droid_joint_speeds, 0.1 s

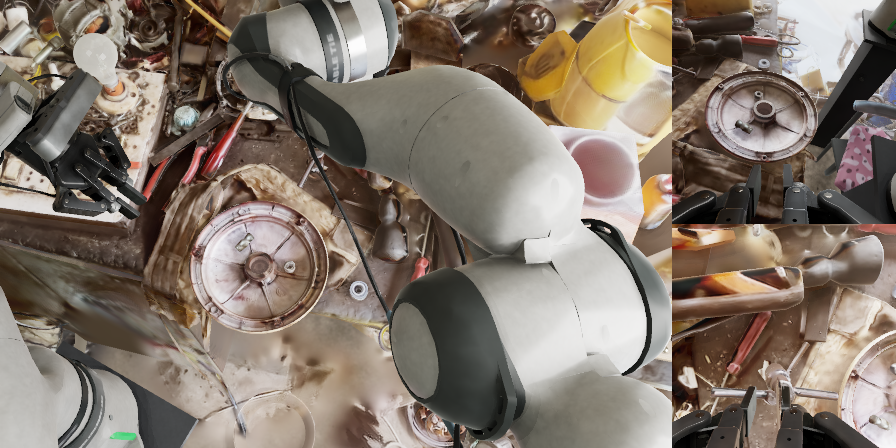R joints 32 53 21 -67 -16 111 128, 506 219 104, -11 -7 -99, -96 -24 12, 25. L joints -31 -48 84 -159 14 120 98, 265 372 157, 3 -71 -71, -96 -22 19, 22. Camera 46 -60 1013, 35 19 -92, 48 -88 0

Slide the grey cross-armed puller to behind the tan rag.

[-0.01, -0.02, 0.00, -0.04, 0.00, 0.04, 0.01, 0.54, 0.00, 0.00, 0.00, 0.00, 0.00, 0.00, 0.00, 0.75]
